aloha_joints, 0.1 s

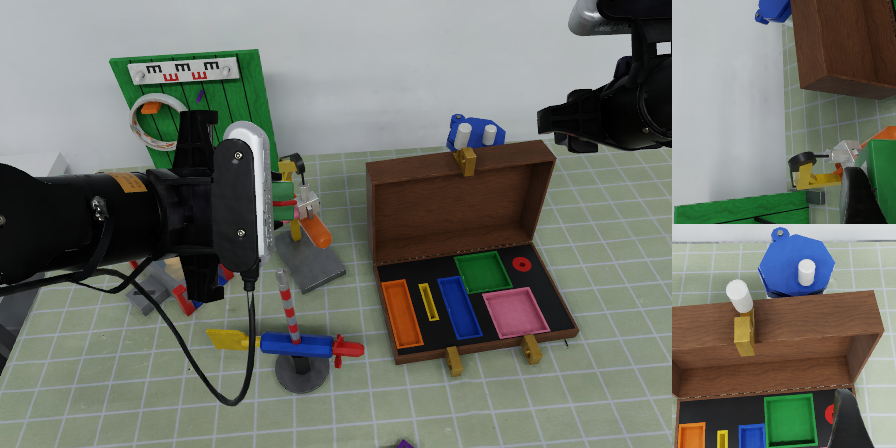R joints 21 84 -76 -17 46 26, 398 -199 281, 67 8 -74, 6 -100 -5, 38. L joints -23 68 -55 -31 29 102, 315 108 285, 62 -52 -59, -67 5 -75, 34. Camera 18 34 588, 66 3 -75, -1 -100 -5
[-0.399, 1.195, -0.952, -0.541, 0.501, 1.772, 0.34, 0.374, 1.461, -1.324, -0.292, 0.796, 0.446, 0.38]

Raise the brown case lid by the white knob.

[-0.484, 1.316, -1.040, -0.447, 0.477, 1.867, 0.00, 0.351, 1.423, -1.279, -0.290, 0.759, 0.440, 0.39]
